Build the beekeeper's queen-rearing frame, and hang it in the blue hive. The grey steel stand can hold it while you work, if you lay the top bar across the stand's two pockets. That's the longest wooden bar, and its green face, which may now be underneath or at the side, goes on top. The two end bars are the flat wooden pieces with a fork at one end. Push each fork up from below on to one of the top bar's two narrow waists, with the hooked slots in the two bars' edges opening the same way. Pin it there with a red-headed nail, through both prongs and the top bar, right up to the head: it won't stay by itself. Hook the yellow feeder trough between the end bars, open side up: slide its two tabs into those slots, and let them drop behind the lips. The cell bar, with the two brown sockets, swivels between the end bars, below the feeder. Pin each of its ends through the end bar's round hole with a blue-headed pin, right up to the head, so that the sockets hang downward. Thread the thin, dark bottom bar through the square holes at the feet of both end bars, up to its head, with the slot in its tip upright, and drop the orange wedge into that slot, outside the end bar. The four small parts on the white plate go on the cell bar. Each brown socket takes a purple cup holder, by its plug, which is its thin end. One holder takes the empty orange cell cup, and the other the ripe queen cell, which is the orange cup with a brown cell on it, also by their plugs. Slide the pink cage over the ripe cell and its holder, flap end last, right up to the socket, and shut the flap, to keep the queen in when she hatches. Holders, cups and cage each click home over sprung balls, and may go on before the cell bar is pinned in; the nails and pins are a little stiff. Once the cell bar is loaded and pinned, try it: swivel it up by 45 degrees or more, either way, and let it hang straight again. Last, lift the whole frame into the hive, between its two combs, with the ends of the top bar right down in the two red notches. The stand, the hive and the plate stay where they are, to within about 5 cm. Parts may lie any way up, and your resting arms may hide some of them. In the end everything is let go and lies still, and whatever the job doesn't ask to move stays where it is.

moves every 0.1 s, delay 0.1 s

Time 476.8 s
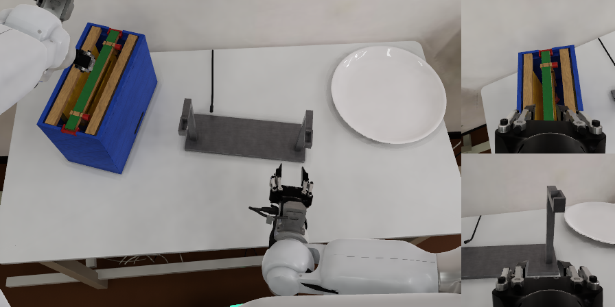C566 R534743350512549586599501485050e609674274 L418699391496589545594518472036e424576285

hold
hold
hold
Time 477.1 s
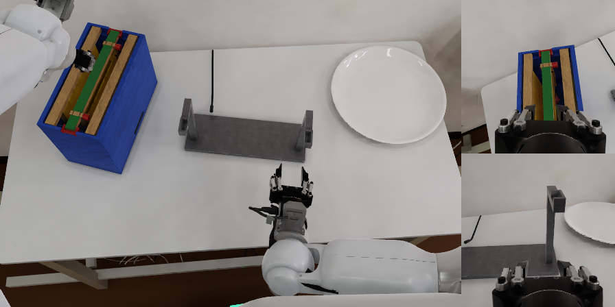C566 R534743350512549586599501485050e609674274 L418699391496589545594518472036e424576285

done
